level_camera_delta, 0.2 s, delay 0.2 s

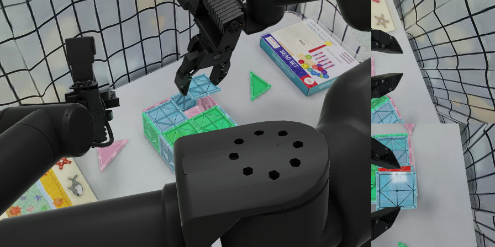R 34 761 743, -17 98 14, 88 8 47, 74. L -188 712 657, -12 64 76, 99 0 16, 40. Camera 872, 0 77 64, 100 0 0

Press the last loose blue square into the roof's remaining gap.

R488494480499494502490 L500500500500500500500
